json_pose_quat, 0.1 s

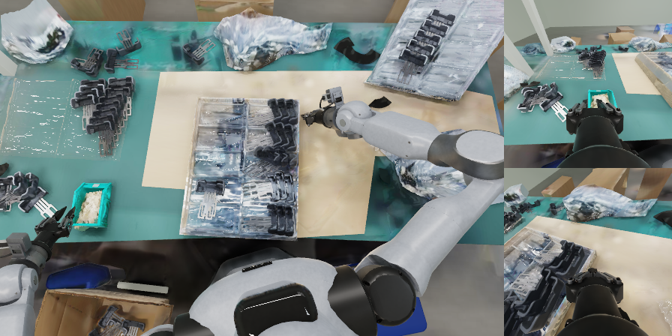R 574 -318 38, 51 23 -83, 15 -97 -17, 0. L 446 512 108, 72 -21 -67, -28 -96 1, 27. Camera 107 11 1148, 28 -8 -96, -28 -96 0
{"right": {"position": [0.574, -0.318, 0.038], "rotation": [0.105, -0.954, -0.049, -0.275], "gripper": 0.000}, "left": {"position": [0.446, 0.512, 0.108], "rotation": [0.061, 0.904, -0.128, 0.404], "gripper": 0.027}}

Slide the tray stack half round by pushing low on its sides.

{"right": {"rotation": [0.105, -0.954, -0.050, -0.275]}, "left": {"position": [0.433, 0.472, 0.111], "rotation": [0.079, 0.907, -0.120, 0.396], "gripper": 0.020}}
